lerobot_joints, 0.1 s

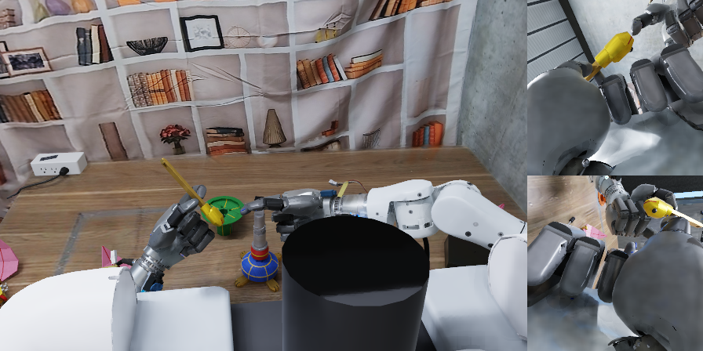R joints -52 -58 -18 -137 73 -38 2, 389 38 299, -27 96 8, -64 -24 73, 45, tips -35 -146 229, -32 -197 229, -7 -148 128, 12 -151 122, 32 -151 116. L joints 68 34 17 -95 -72 -19 -57, 390 128 336, -31 -57 76, 81 -58 -10, 4, tips -35 160 224, -36 172 225, -12 147 136, 10 150 133, 29 151 125. Camera -204 71 813, 80 -8 -59, -10 -99 0
{"right_j1.pos": -51.7, "right_j2.pos": -57.6, "right_j3.pos": -18.2, "right_j4.pos": -137.1, "right_j5.pos": 72.9, "right_j6.pos": -37.8, "right_j7.pos": 1.5, "right_grip.pos": 46, "right_thumb_x.pos": -35.3, "right_thumb_y.pos": -145.8, "right_thumb_z.pos": 228.7, "right_index_x.pos": -32.0, "right_index_y.pos": -197.2, "right_index_z.pos": 229.1, "right_middle_x.pos": -6.5, "right_middle_y.pos": -147.9, "right_middle_z.pos": 127.6, "right_ring_x.pos": 12.4, "right_ring_y.pos": -150.9, "right_ring_z.pos": 121.7, "right_little_x.pos": 31.7, "right_little_y.pos": -150.8, "right_little_z.pos": 115.8, "left_j1.pos": 67.8, "left_j2.pos": 33.8, "left_j3.pos": 16.8, "left_j4.pos": -94.6, "left_j5.pos": -72.3, "left_j6.pos": -18.8, "left_j7.pos": -56.9, "left_grip.pos": 5, "left_thumb_x.pos": -34.7, "left_thumb_y.pos": 160.4, "left_thumb_z.pos": 224.4, "left_index_x.pos": -36.3, "left_index_y.pos": 171.8, "left_index_z.pos": 225.0, "left_middle_x.pos": -12.4, "left_middle_y.pos": 146.9, "left_middle_z.pos": 136.0, "left_ring_x.pos": 10.1, "left_ring_y.pos": 149.5, "left_ring_z.pos": 132.7, "left_little_x.pos": 28.7, "left_little_y.pos": 151.4, "left_little_z.pos": 125.1}

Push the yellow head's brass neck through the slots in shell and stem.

{"right_j1.pos": -50.9, "right_j2.pos": -56.3, "right_j3.pos": -19.6, "right_j4.pos": -137.9, "right_j5.pos": 71.8, "right_j6.pos": -38.1, "right_j7.pos": -0.1, "right_grip.pos": 49, "right_thumb_x.pos": -35.2, "right_thumb_y.pos": -146.0, "right_thumb_z.pos": 228.7, "right_index_x.pos": -31.7, "right_index_y.pos": -196.3, "right_index_z.pos": 229.0, "right_middle_x.pos": -6.5, "right_middle_y.pos": -147.9, "right_middle_z.pos": 127.6, "right_ring_x.pos": 12.4, "right_ring_y.pos": -150.9, "right_ring_z.pos": 121.7, "right_little_x.pos": 31.7, "right_little_y.pos": -150.8, "right_little_z.pos": 115.8, "left_j1.pos": 67.9, "left_j2.pos": 33.7, "left_j3.pos": 17.0, "left_j4.pos": -94.6, "left_j5.pos": -72.3, "left_j6.pos": -18.8, "left_j7.pos": -56.8, "left_grip.pos": 0, "left_thumb_x.pos": -34.8, "left_thumb_y.pos": 160.3, "left_thumb_z.pos": 224.6, "left_index_x.pos": -36.4, "left_index_y.pos": 171.9, "left_index_z.pos": 225.0, "left_middle_x.pos": -12.4, "left_middle_y.pos": 146.9, "left_middle_z.pos": 136.0, "left_ring_x.pos": 10.2, "left_ring_y.pos": 149.5, "left_ring_z.pos": 132.7, "left_little_x.pos": 28.7, "left_little_y.pos": 151.4, "left_little_z.pos": 125.1}
